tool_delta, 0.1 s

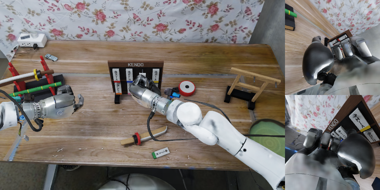R 0 680 552, -1 37 93, 100 -1 2, 24, tips 32 -142 244, 31 -177 244, 29 -143 144, 51 -138 138, 63 -148 117. L -272 683 478, 1 37 93, 100 0 -1, 39, tips -45 146 230, -45 196 230, -14 157 133, 6 160 130, 24 168 117. Camera 877, 0 82 57, 100 0 0

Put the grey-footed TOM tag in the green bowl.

R500501493500500500481t500500500 L500500500500500500499i500500500
